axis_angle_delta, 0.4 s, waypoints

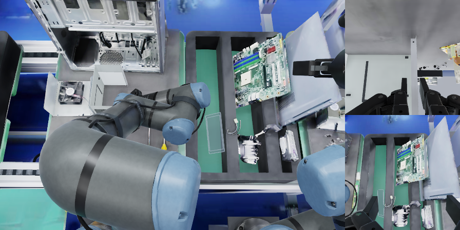R 373 -288 435, 48 1 -88, 0 -100 -2, 88. L 409 204 71, 1 86 -51, -100 2 0, 19. Camera 73 22 985, 34 0 -94, 0 -100 0

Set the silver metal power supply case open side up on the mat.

left position: 0.0 0.2 0.5; rotation: 0.58 0.82 0.01 0.4; gripper: 0.0
